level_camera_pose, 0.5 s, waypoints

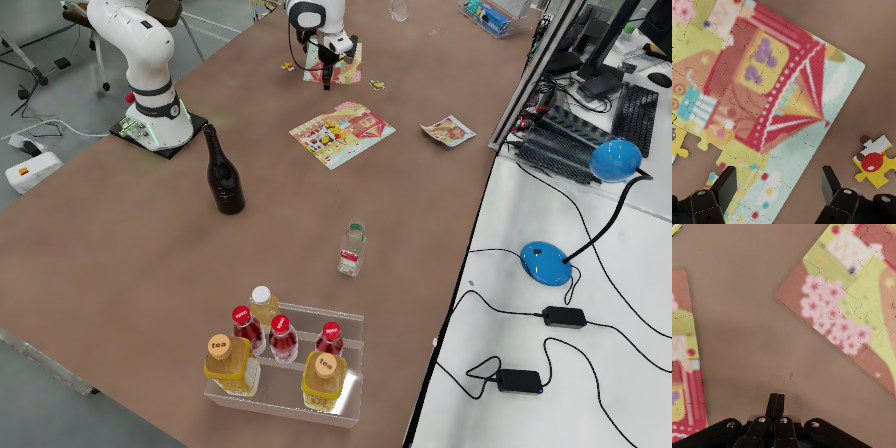R 17 831 1197, 0 100 2, -13 2 -99, 0. L -40 812 1412, 1 100 0, -89 1 -45, 74. Camera 873, 5 82 56, 100 -6 0
R504708549500600502487502401000 L490703603501600500411501455074

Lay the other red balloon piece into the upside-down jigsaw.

R502706547500600501489501401000 L468707593501600500406501534074
